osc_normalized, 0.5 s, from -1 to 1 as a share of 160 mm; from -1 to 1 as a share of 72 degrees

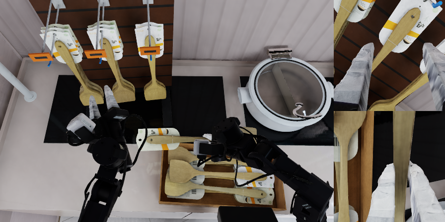R 346 40 222, 43 46 -78, 87 1 49, 16. L 369 343 478, 93 37 9, 26 -78 57, 49. Camera 72 161 1042, 42 2 -91, 3 -100 0

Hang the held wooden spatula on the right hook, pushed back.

[0.199, 0.684, 0.303, 0.260, -0.318, -0.202, 1.00, -0.122, -0.098, -0.260, -0.232, 0.101, 0.144, 0.01]
